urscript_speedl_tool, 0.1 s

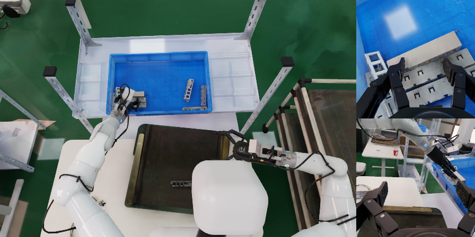R 125 824 332, -97 9 23, 21 -18 96, 99. L -256 1012 691, 9 55 83, 91 29 -29, 59. Camera 1363, -1 88 48, 100 1 0

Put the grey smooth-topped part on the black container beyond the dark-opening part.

speedl(in_tool([0.000, 0.000, 0.000, 0.00, 0.00, 0.00]), a=5) # right
rq_move(0) # right
speedl(in_tool([0.059, -0.033, 0.074, -0.06, 0.15, 0.05]), a=5) # left
rq_move(100) # left
